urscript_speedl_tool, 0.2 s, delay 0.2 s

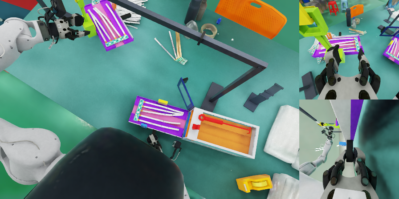R 9 925 29, -40 0 92, 0 100 0, 19. L -282 658 490, 84 35 41, 43 2 -90, 55. Camera 982, 0 97 24, 100 0 0

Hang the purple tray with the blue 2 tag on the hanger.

speedl(in_tool([0.000, 0.000, 0.000, 0.00, 0.00, 0.00]), a=5) # right
rq_move(255) # right
speedl(in_tool([-0.004, -0.070, -0.029, 0.05, 0.05, -0.07]), a=5) # left
rq_move(140) # left
